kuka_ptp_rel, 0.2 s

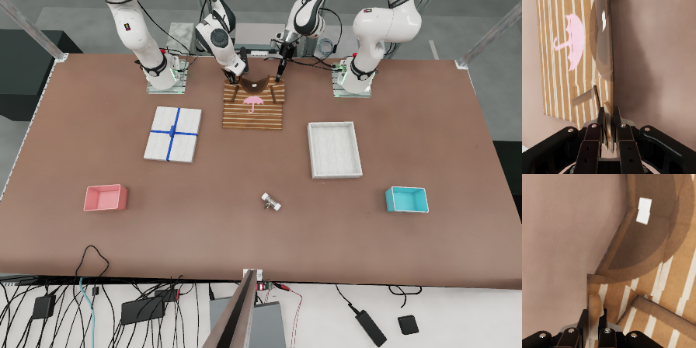R joints 113 6 -28 -154 44 151 -56, 4 -138 53, -31 2 -95, 94 18 -30, 14. L joints -7 -47 -113 -157 5 171 -30, 3 104 47, 62 -30 -73, -74 8 -66, 13. Camera 872 33 1034, -31 -1 -95, -2 100 0

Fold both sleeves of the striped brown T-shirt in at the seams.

R: PTP_REL {A1 -0.02, A2 -0.46, A3 -0.28, A4 -0.09, A5 -0.98, A6 -0.05, A7 0.68}
R: GRIP(0.4)
L: PTP_REL {A1 -0.32, A2 0.22, A3 0.53, A4 -0.20, A5 0.09, A6 -0.09, A7 0.24}
L: GRIP(0.0)
